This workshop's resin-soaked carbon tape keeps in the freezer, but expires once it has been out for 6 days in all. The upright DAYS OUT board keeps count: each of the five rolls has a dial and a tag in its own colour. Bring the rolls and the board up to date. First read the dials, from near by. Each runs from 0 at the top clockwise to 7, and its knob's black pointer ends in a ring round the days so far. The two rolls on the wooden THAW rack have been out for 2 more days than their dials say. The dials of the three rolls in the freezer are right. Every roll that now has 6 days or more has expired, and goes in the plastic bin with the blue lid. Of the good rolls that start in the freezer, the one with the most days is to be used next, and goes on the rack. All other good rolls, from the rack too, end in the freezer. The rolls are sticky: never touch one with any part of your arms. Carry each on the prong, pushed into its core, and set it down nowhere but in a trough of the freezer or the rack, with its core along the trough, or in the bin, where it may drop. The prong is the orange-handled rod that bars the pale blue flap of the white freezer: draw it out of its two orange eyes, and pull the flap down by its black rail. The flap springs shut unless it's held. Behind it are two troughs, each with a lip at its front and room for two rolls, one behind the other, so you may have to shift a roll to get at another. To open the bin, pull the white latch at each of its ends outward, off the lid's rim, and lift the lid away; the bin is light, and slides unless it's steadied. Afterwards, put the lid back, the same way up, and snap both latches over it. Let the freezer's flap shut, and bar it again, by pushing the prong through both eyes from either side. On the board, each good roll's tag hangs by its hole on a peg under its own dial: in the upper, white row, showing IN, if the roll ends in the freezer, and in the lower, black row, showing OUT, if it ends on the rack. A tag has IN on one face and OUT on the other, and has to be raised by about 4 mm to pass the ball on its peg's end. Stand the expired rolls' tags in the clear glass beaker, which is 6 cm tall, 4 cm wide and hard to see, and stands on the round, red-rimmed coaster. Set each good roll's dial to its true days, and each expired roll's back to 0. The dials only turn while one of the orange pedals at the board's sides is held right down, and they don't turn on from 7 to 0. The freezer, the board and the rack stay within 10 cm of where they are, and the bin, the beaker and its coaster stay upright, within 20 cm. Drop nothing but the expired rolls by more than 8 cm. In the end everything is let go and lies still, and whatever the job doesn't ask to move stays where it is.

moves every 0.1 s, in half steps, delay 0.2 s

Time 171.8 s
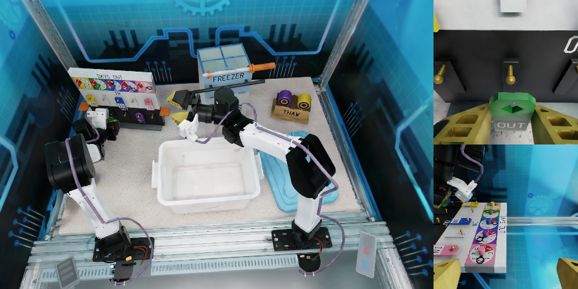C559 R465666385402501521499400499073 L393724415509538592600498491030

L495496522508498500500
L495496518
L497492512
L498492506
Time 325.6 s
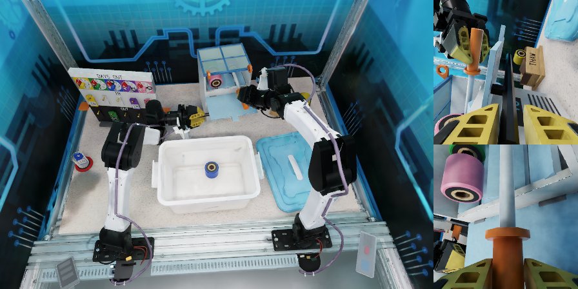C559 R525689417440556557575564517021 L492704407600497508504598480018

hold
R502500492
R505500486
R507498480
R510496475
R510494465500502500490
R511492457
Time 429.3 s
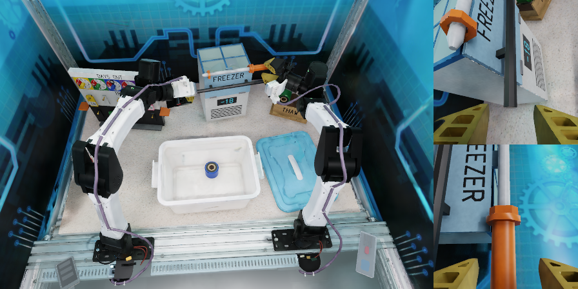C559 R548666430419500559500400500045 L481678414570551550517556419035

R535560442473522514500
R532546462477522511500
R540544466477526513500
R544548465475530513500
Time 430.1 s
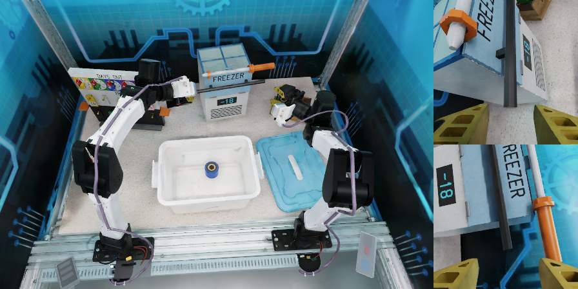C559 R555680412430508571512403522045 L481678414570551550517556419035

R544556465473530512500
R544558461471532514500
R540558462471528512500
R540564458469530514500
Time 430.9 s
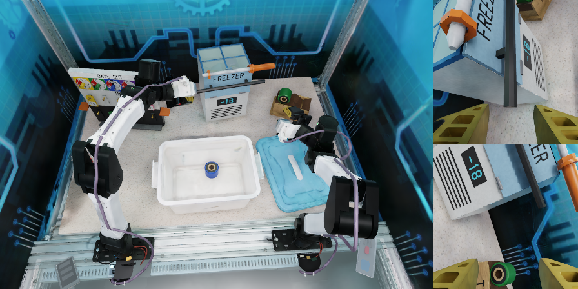C559 R563693396448518583530412538045 L481678414570551550517556419035

R537580454463528516500
R539582450459530516500
R543586446457532518500
R535576456463526514500
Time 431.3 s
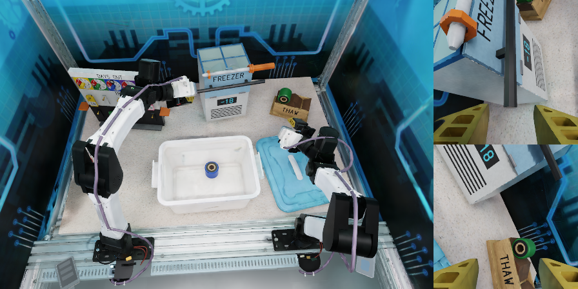C559 R567699390456525586538418543045 L481678414570551550517556419035

R533576458459528516492
R531578458455532517492
R531578456449536521500
R531578456447538521500
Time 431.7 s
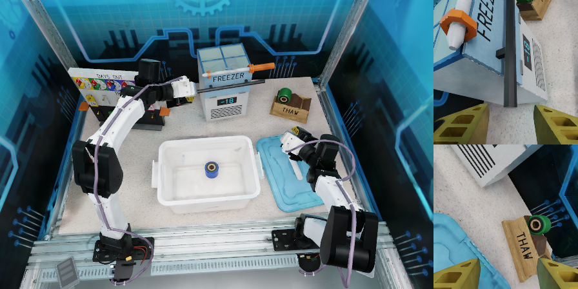C559 R571705384466535587550428548038 L481678414570551550517556419035

R526576461445538523500
R526568465445540521500
R522552469447538521500
R521538475451538519500
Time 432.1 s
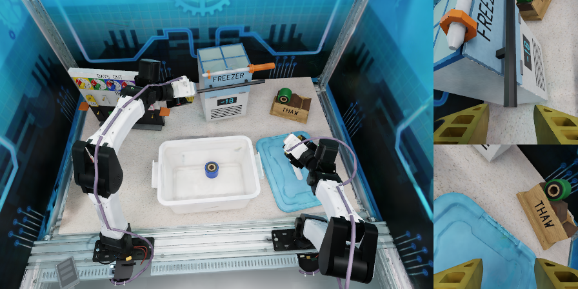C559 R575714378477552583565445552038 L481678414570551550517556419035

R521534477451538519500
R520542473449538519500
R518548471445538519500
R518550467445538519500
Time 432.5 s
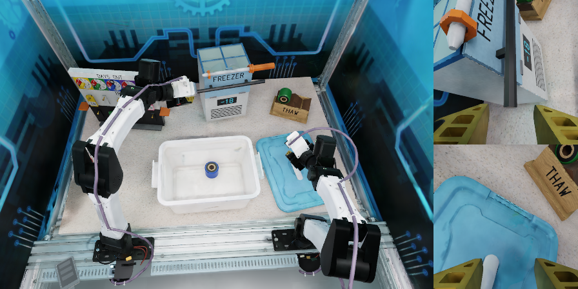C559 R577716376485565575578461549038 L481678414570551550517556419035

R518548467447538519500
R518546465447538519500
R516544465447536519500
R514542465447536519500
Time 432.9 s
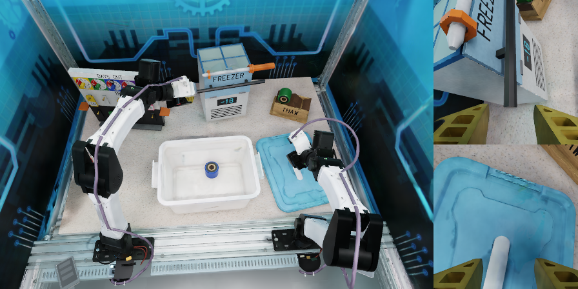C559 R580720374491578562588478541038 L481678414570551550517556419035

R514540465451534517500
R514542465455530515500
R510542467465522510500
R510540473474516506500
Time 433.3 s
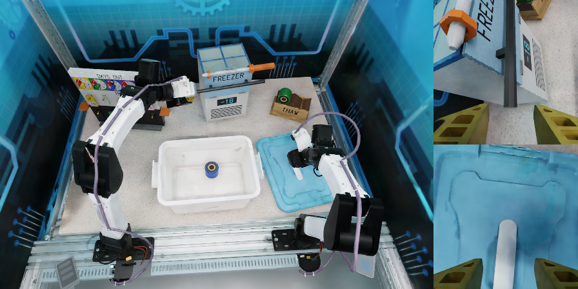C559 R580724372491588547595493531038 L481678414570551550517556419035

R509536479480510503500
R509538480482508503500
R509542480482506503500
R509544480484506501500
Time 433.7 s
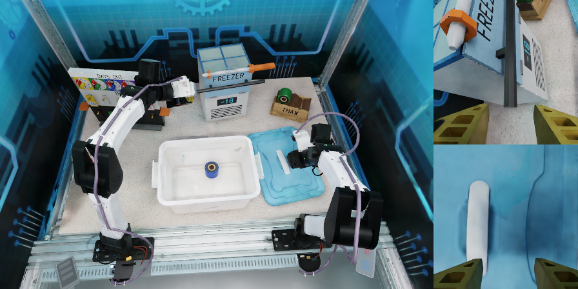C559 R581726370491590543596496526038 L481678414570551550517556419035

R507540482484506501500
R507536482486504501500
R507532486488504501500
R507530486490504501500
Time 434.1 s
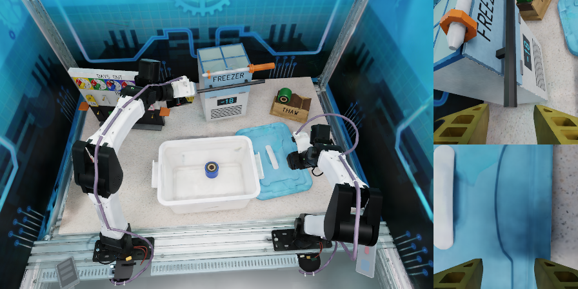C559 R581728370491591541597498525038 L481678414570551550517556419035

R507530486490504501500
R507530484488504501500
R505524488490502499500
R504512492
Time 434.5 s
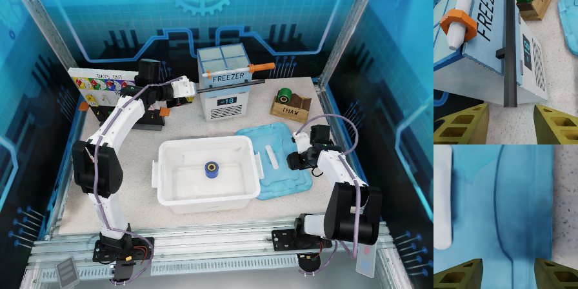C559 R581730369491592539597499524038 L481678414570551550517556419035

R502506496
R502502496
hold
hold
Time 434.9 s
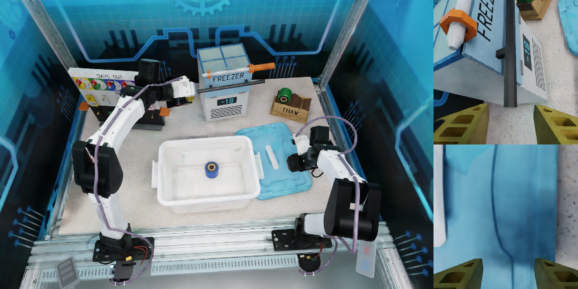C559 R582731368492593537597499524038 L481678414570551550517556419035

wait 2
R481492513500500500500
R462482526500502500500
R448472537500504502500
R441458551504506502500
R443458549504508502500
R446468539500510502500
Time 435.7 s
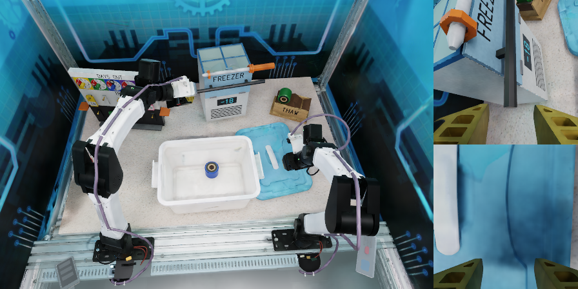C559 R575730372492593537597499524038 L481678414570551550517556419035

R448482529498508500500
R454488525498508500500
R465488520498506500500
R471488518
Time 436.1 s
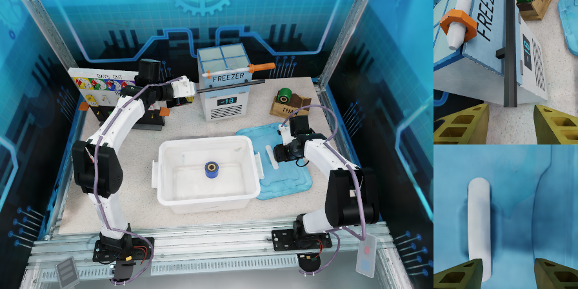C559 R567728377492593537597499523038 L481678414570551550517556419035

R473488518
R473490516
R477490517
R481490519
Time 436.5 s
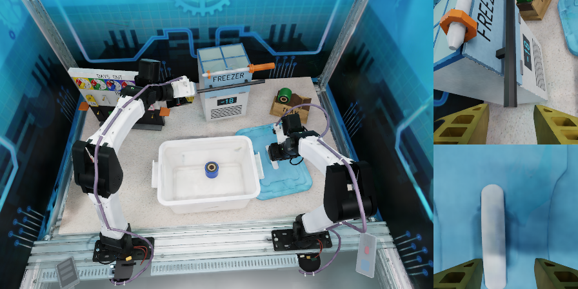C559 R564730378493593535598500521038 L481678414570551550517556419035

R481492519506502500500
R481494519508500500500
R481496521508500500500
R485494519508500500500
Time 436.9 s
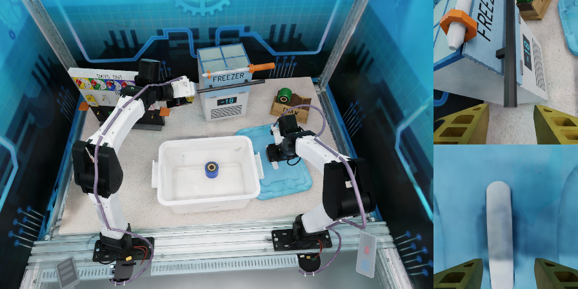C559 R562731377493594534598500520038 L481678414570551550517556419035

R487496515
R489494511
R489494509
R489494509
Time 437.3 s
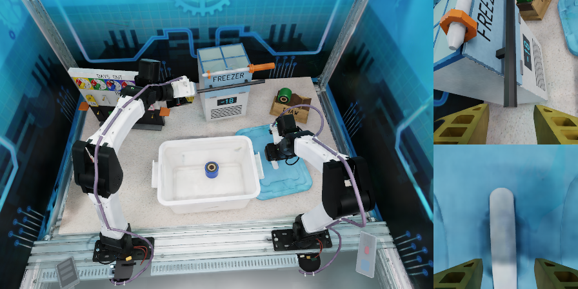C559 R562731379493593535598499520038 L481678414570551550517556419035

R490494507
R492494508
R496494508
R498496506
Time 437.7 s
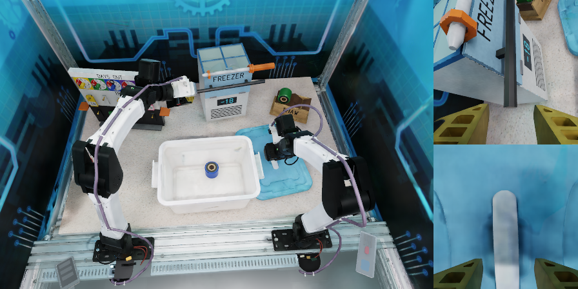C559 R560731379493593536598499520038 L481678414570551550517556419035

R498496506
R498496504
R500496504
R500496504
R500496504
R500496504
R500496504
R500496504
R500496502
hold
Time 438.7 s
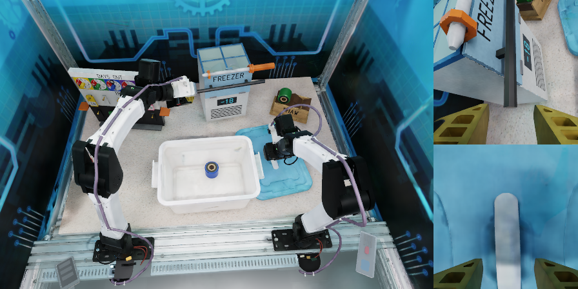C559 R560730380493593537598499520038 L481678414570551550517556419035

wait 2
R500508500
R500518500
R500524500
R500530496498498500500
R501532490
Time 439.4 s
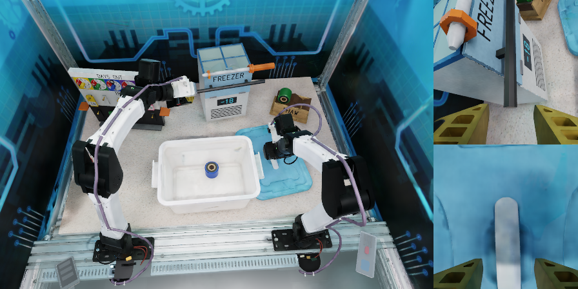C559 R560731381493592538598499520038 L481678414570551550517556419035

R503536486
R503540482494496500500
R503540482494496500500
R503534482494496500500
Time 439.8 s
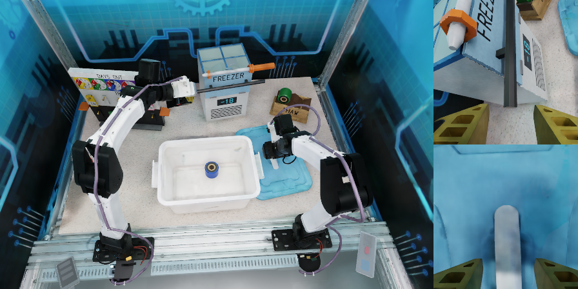C559 R560733382493592539598499520038 L481678414570551550517556419035

R501526482496496500500
R501522482496496500500
R501522480494496500500
R503520480494496500500
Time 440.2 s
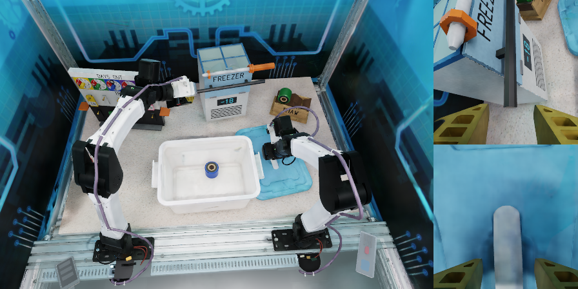C559 R560734382493592540598499520038 L481678414570551550517556419035

R503520478494496500500
R503518482494496500473
R501510488496498500473
R498502496498498500486
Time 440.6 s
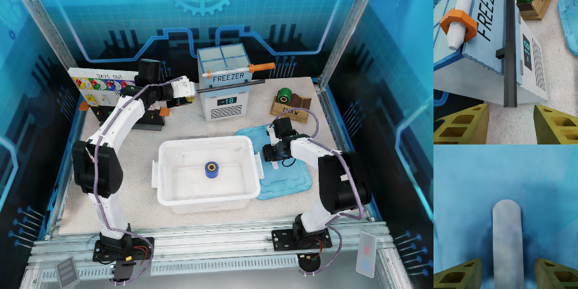C559 R560737380493592538598499521025 L481678414570551550517556419035

R498502496498498500487
R498502496498498500487
R500502498498498500487
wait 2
R498502496
R498502496
hold
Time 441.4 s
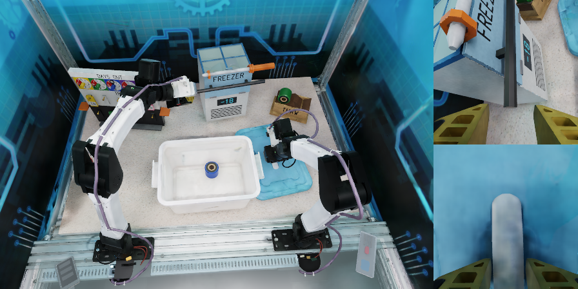C559 R560737380493592538598499522024 L481678414570551550517556419035

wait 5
R506488494
R510474493
R521460487
R529446486
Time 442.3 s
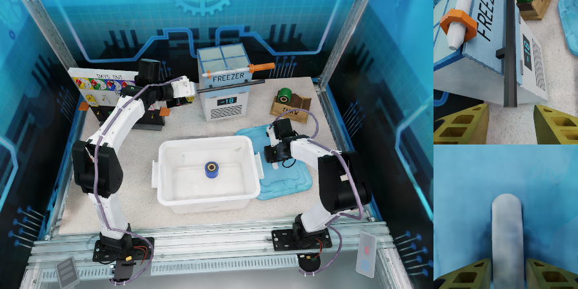C559 R560737380493592537597499522024 L481678414570551550517556419035

R547430481
R559418481506504500490
R565410486510504501490
R565406490512502501490
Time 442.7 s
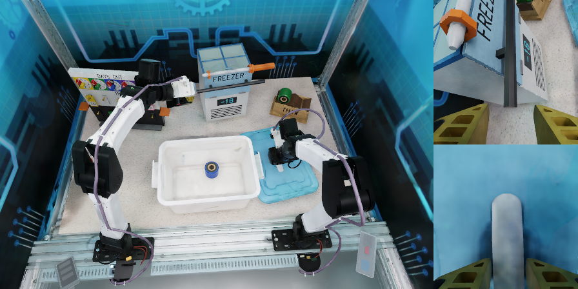C559 R567733375493595532597499523024 L481678414570551550517556419035

R550394497512496503490
R538384498512492505490
R512366509514488509490
R493356512515484513490
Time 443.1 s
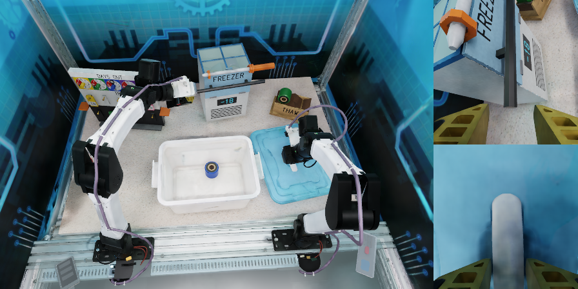C559 R576723372493594532598500522024 L481678414570551550517556419035

R481354513513482515490
R480358507511484517490
R478358503509484517490
R476358503507484518490
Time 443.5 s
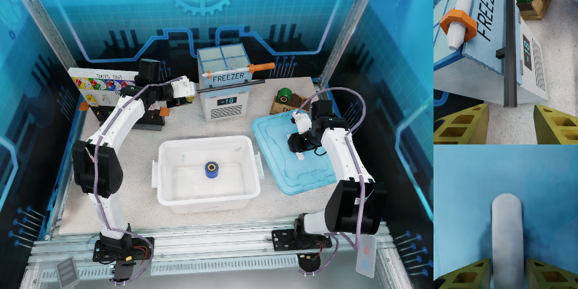C559 R575703376484592537595504531024 L481678414570551550517556419035

R468356498505480520490
R458354492503476520490
R444384469501474514490
R429418448499472510490
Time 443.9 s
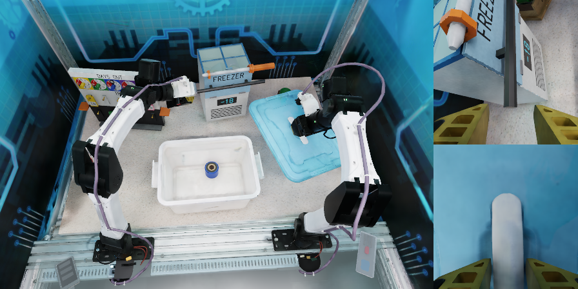C559 R572681380474588539591509541024 L481678414570551550517556419035

R420446431496472506490
R439458446500480506490
R447462449506486502490
R443472445510486499490
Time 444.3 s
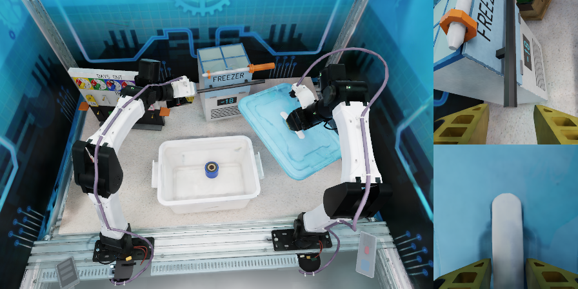C559 R562674373466589531583513554024 L481678414570551550517556419035

R432476434512484497490
R451478445510492497490
R461484454510498497490
R459492456510498495490
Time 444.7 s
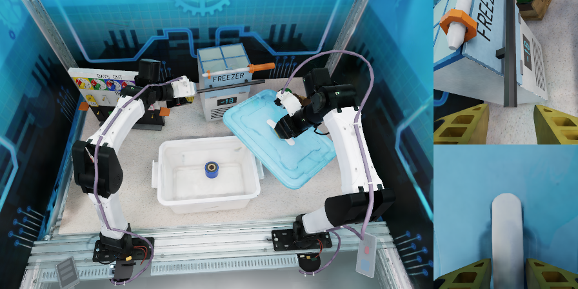C559 R551673365463589526575511566024 L481678414570551550517556419035

R445498447510494493490
R458486465514498497490
R461482474516502499490
R457486475518502499490
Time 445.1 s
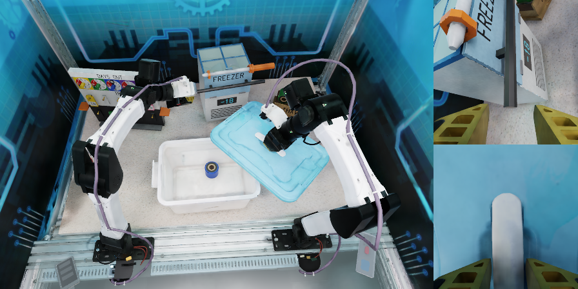C559 R542676355465592520567509574024 L481678414570551550517556419035

R442490465516498497490
R455484475516500501490
R455482483518500503490
R449486487518496503490
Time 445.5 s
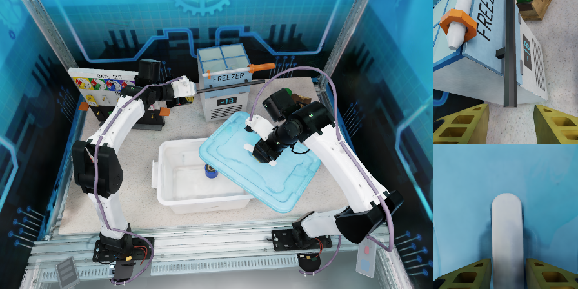C559 R533678347468593516559506580024 L481678414570551550517556419035

R433490478518490503490
R419494485516480505490
R414498501514474505490
R437496518512486505490
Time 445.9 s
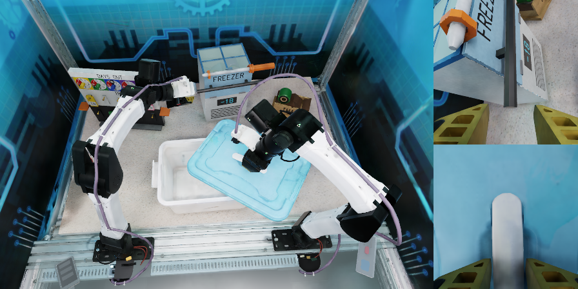C559 R525679340468594515548503588024 L481678414570551550517556419035

R436486528516478509490
R430472532517470515490
R416468533517458517490
R406474529513450517490
